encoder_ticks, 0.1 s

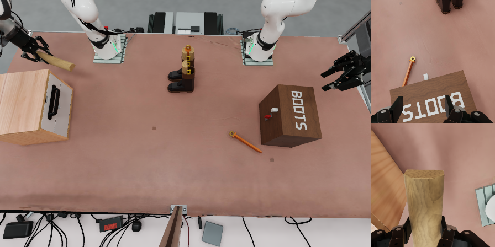R joints -45 -30 -8 -159 12 118 52, 225 -726 209, 7 30 -95, -94 35 5, 46. L joints 7 -11 6 -114 -22 98 127, 487 540 417, 1 -39 -92, -94 32 -14, 65. Camera 836 32 936, -32 -1 -95, -2 100 0
1535,1704,1962,236,2184,3387,2641,46,2128,1918,2118,747,1802,3162,3489,65

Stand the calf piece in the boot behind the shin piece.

1544,1630,1998,247,2176,3301,2677,6,2112,1868,2083,688,1802,3207,3409,65
